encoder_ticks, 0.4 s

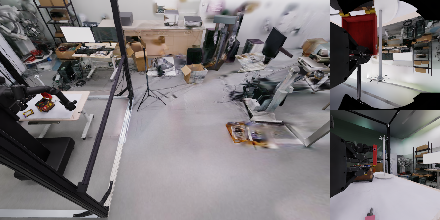R joints -65 -34 173 -59 179 7 101, 370 -268 120, 54 84 0, -1 0 -100, 14. L joints -1 20 -54 -110 97 -38 4, 471 -6 282, 96 -28 -2, 2 -1 100, 6. Camera -1253 -1711 1713, 67 -1 -74, -2 -100 0
1304,1666,4021,1373,4087,2130,3192,14,2033,2273,1428,797,3152,1612,2090,6

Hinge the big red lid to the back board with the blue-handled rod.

1282,1674,4019,1335,4081,2105,3174,0,2034,2275,1428,796,3152,1612,2090,0
